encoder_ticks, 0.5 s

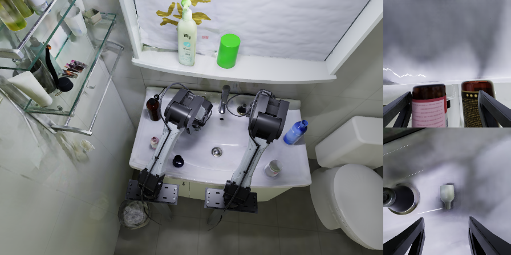R joints -15 126 67 1 4 6, 458 -300 75, 48 -21 -85, -39 -92 1, 52. L joints -23 145 77 -12 -54 105, 435 118 22, 42 70 -58, -84 54 4, 78. Camera -174 -3 1031, 48 3 -88, 10 -100 2
1873,3479,2807,2056,2093,2116,52,1782,3701,2930,1909,1437,3247,78

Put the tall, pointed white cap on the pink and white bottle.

1873,3479,2807,2056,2093,2116,53,1705,3570,2836,1571,1537,2838,79
